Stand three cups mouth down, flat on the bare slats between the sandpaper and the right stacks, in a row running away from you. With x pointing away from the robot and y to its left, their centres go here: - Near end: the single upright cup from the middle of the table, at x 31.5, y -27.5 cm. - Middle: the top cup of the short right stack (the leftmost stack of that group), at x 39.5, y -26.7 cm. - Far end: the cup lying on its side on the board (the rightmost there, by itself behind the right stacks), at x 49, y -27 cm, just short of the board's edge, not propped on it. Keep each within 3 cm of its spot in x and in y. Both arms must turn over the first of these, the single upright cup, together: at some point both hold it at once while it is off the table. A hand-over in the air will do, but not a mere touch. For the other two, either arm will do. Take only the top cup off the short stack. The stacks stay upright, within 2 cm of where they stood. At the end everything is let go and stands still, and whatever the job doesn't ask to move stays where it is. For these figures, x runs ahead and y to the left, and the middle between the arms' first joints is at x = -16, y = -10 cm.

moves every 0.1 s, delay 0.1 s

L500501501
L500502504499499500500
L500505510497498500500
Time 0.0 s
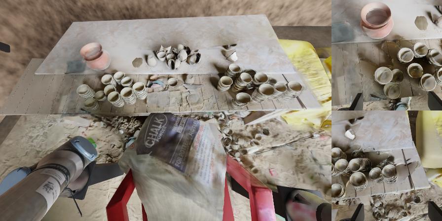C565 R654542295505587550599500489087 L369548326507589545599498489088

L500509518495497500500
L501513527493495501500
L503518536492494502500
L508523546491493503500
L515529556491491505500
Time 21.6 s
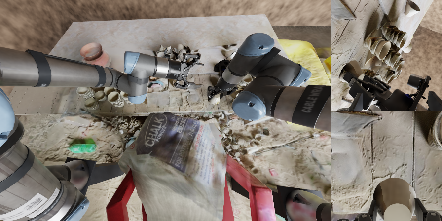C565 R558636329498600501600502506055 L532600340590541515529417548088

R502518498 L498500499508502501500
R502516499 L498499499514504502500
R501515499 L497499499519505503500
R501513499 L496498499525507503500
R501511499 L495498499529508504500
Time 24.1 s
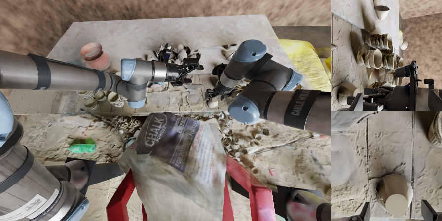C565 R558639328501600501600499506072 L529599339590537522538408500088

R499493501
R499493501
R499492501
R499493501
R500494501
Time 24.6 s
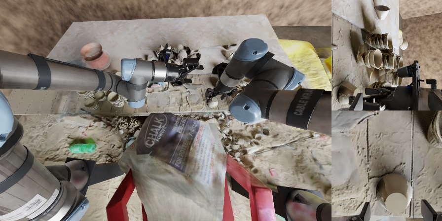C565 R558638328501600501600499506072 L529599339590537521538408500088

R500496501
R500496501
R499497501
R499497501
R500497501
R500498500
hold
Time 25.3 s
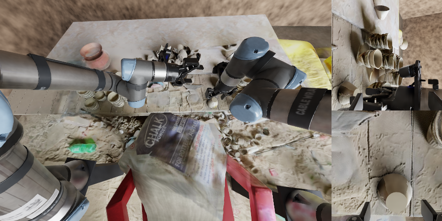C565 R558637328501600501600499506072 L529599339590537521538408500088

hold
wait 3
R503499505504504498500
R507498510509508496500
R507497513510510496500
R509495516513513495515
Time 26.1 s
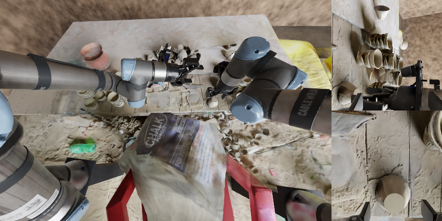C565 R559637329503600505600497502072 L529599339590537521538408500088

R510495518515514495515
R509495516514513495515
R510494517515514495515
R510494518515515494500
R509495517514514495500
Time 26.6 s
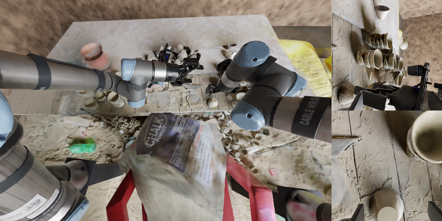C565 R563635335510598519599492487087 L529599339590537521538408500088

R510494518515515494500
R510494519516515494500
R509495517514514495500
R510495517515514495500
R511496518515515494500
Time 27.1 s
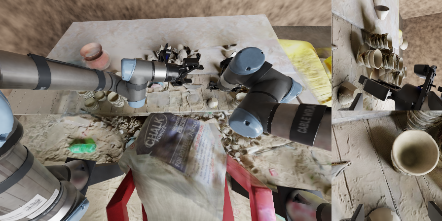C565 R566633340519593532595490471087 L529599339590537521538408500088

R510496516514514495500
R510496516514514494500
R510496516514514495500
R510496516514513495500
R507497512510510496500
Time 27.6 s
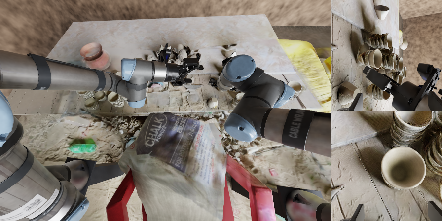C565 R569632345530586541589490456087 L529599339590537521538408500088

R506497512510510496500
R506497511510510496500
R506497511510510496500
R506497511510510496500
R504498509508507497500
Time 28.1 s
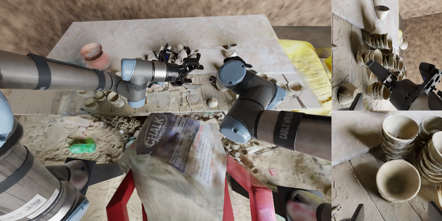C565 R572630349538580547583492446087 L529599339590537521538408500088

R503497507507507497500
R502496506507507497500
R502495505508508497500
R502494505508508497500
R502494505508507497500
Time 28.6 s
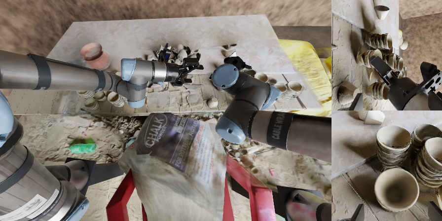C565 R573629351544575550579494438087 L529599339590537521538408500088

R501495504506506497500
R501495503506505498500
R500496502505505498500
R499496501504504498500
R499496501504504498500
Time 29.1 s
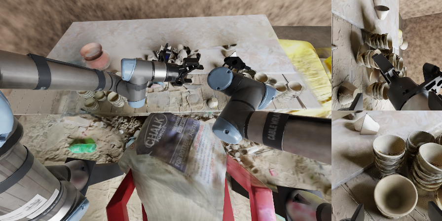C565 R574627352549570551575496434087 L529599339590537521538408500088

R499496500503504498500
R499496500503503499500
R499497500503503499500
R499497500503503499500
R499497501503503499500
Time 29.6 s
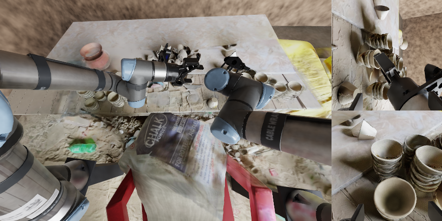C565 R574626352552568552572497431087 L529599339590537521538408500088

R499497501503503499500
R499497501503503498500
R499497500504503498500
R499497500504503498500
R498498500503502499500
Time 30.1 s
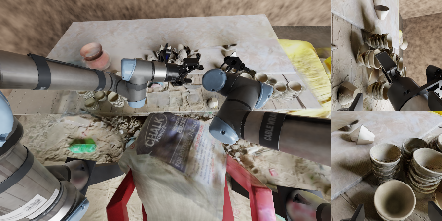C565 R574624352555565552570499428087 L529599339590537521538408500088

R498499500
hold
hold
hold
hold
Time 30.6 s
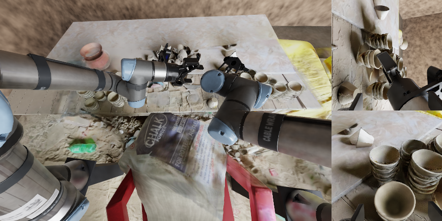C565 R574624352556564553569500428087 L529599339590537521538408500088

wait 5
R504504503
R506509505
R509513508
R512516509
R513518510
R514519510
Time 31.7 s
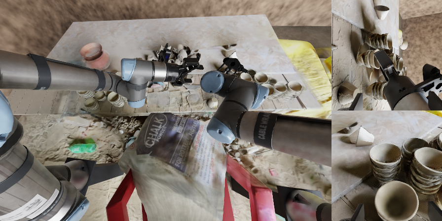C565 R575627354556564553569500428087 L529599339590537521538408500088

R511515508
R511514508
R510512507
R509509506
R507507505
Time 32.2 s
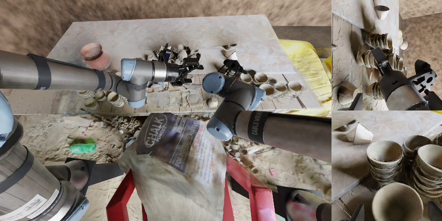C565 R578631356556564553569500428087 L529599339590537521538408500088

R505505503
R504503502
R503502501500501500460
R502501500500501500460
R502500500500501500460
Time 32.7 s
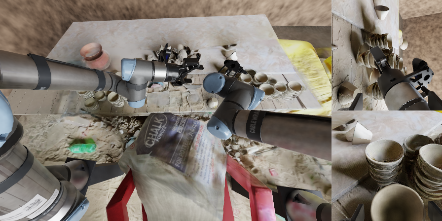C565 R579633357556564553569500428087 L529599339590537521538408500088

hold
R500500500500500500460
R500500500500500500460
R500494500500500500460
R499488500500500500460
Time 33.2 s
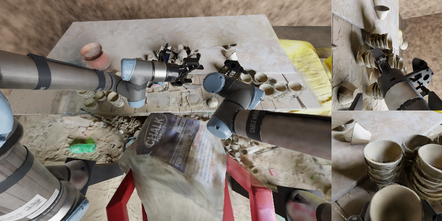C565 R580633357556564553568500427072 L529599339590537521538408500088

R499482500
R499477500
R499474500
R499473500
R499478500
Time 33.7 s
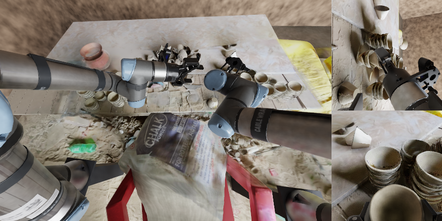C565 R580627357556564552568499427072 L529599339590537521538408500088

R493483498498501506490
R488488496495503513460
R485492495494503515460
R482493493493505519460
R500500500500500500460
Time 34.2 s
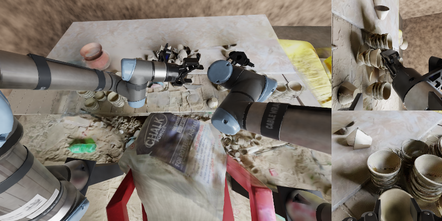C565 R577624356551571548566503425028 L529599339590537521538408500088

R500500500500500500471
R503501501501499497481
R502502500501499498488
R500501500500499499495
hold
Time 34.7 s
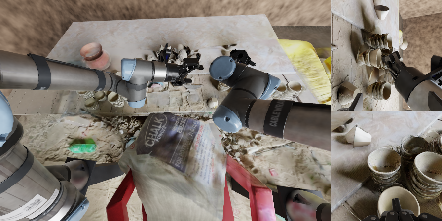C565 R578624356551571548566503425000 L529599339590537521538408500088

hold
hold
R499501498501502502540
R499502497502505504540
R499502497502505504540
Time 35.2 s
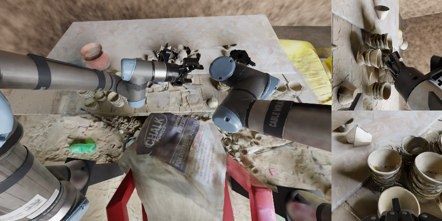C565 R577624356551571548566504425000 L529599339590537521538408500088

R499502496502507505540
R499502496502507505540
R499501496503507505540
R499501496503507506540
R499501496503507506540
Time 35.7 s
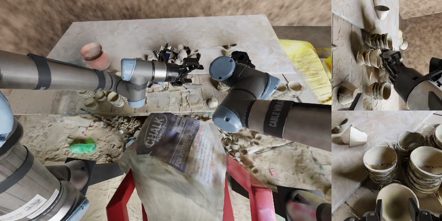C565 R577625355551572547560509421053 L529599339590537521538408500088

R499501496503507506534
R499500496503507506520
R499500496503507506508
R500500496503507506507
R500500496503508506500
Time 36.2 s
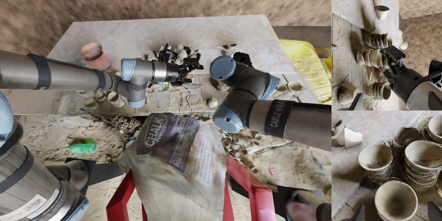C565 R577625354550574545554514417087 L529599339590537521538408500088

R500501496503508506500
R500501496503508506500
R500500497502506505500
R500499498501504504500
R501499499501502503500
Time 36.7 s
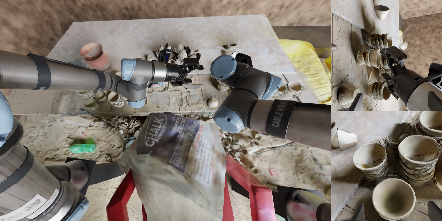C565 R576626353549575544547519414087 L529599339590537521538408500088

hold
hold
hold
hold
hold
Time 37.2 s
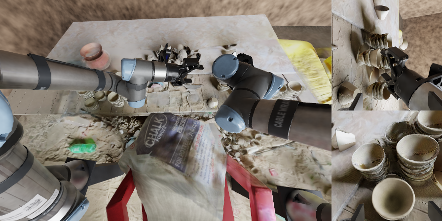C565 R577626353548576544546521414087 L529599339590537521538408500088

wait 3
R502504502
R504507505
R506510506
R508512507499501500500
R508513507
R508512507
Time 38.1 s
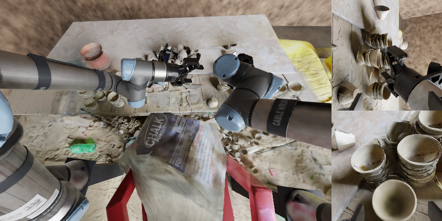C565 R578627354548576544546521414087 L529599339590537521538408500088

R506511506
R505510506
R505509505
R504509505
R504508505
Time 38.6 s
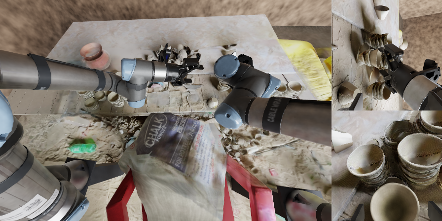C565 R580630356548577543545521413087 L529599339590537521538408500088

R504508504
R504507503
R503507503
R503506502
R503506502
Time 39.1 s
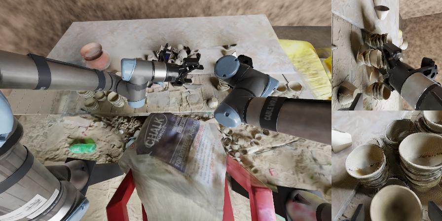C565 R581632357548577543545521413087 L529599339590537521538408500088

R502505502
R502505502
R502505502
R502505502
R502505502
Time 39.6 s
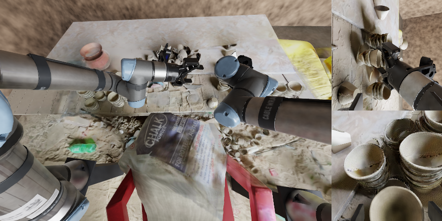C565 R582633357548577543545521413087 L529599339590537521538408500088

R502505502
R502505502
R502505502
R502505502
R502505501
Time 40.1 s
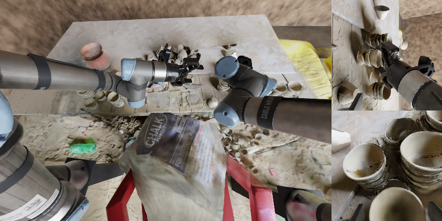C565 R582633358548577543545521413087 L529599339590537521538408500088

R502504501
R501503500500500500460
R501502500500500500460
R500502500500500500460
R500502500
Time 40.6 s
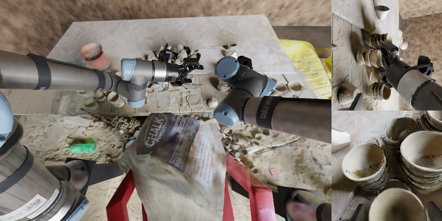C565 R583634358548577543545521413072 L529599339590537521538408500088

R500502500500500500460
R500502500500500500460
R500502499500500500460
R501502499
R501502499
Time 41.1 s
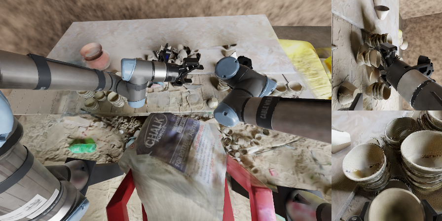C565 R582634359547577544545521413072 L529599339590537521538408500088

R501502499
R501502499
R500502499
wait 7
R500495499
R500489499
R500487499
R500482499
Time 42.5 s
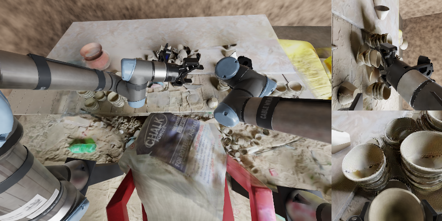C565 R583634358548577543545521413072 L529599339590537521538408500088

R499478500
R499476500
R499474501
R499475501
R493479498498501505490
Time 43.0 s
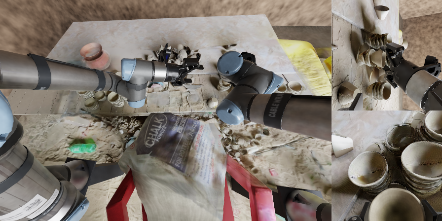C565 R583627358548577543545521413072 L529599339590537521538408500088

R488484496496501511490
R483488494495501515490
R480491493494502518490
R477492492494502520490
R477493492494502521490
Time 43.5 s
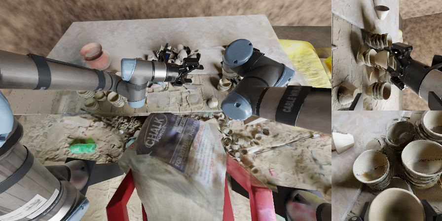C565 R579624356538584539541522412072 L529599339590537521538408500088

R476493492493502521490
R476492492493502522490
R476492492493501521490
R476492492493501522490
R475492492493501522490
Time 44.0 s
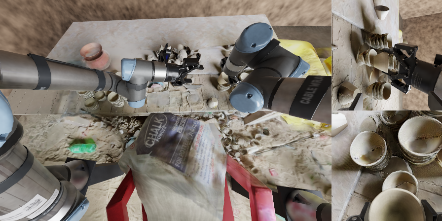C565 R572623354520593531534523409072 L529599339590537521538408500088

R476492492494502521490
R476492492493502521490
R476491491493502522490
R476492492493502521490
R476491492493502522490
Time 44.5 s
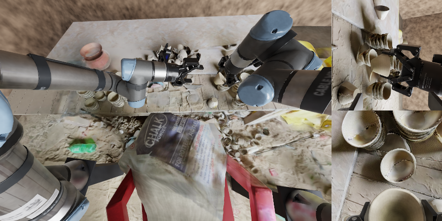C565 R565622351499597524527523407072 L529599339590537521538408500088

R476492491493502522490
R477492491494502521490
R477492491493502521490
R476492491493502521490
R477492491493502521490
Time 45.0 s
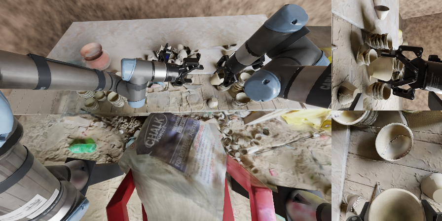C565 R558620348478596517520522405072 L529599339590537521538408500088

R477493491493502521490
R477494491493502521490
R477494491493502521490
R477494491493502521490
R477494491493502522490
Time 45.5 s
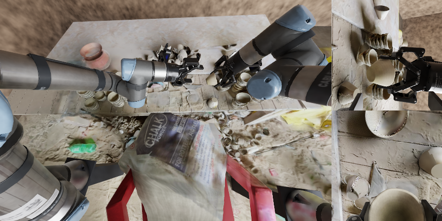C565 R551618346457590511514519403072 L529599339590537521538408500088

R477494491493502521490
R477494491493502521490
R478493491493501521490
R479493491493501520490
R484495493494501516490
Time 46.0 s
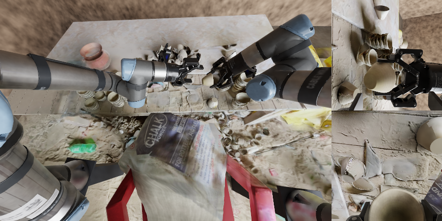C565 R544616343439579506509514401072 L529599339590537521538408500088

R484493493494501517490
R483490493493502519490
R485491494494502518490
R486486494493502521490
R488483495492502523490
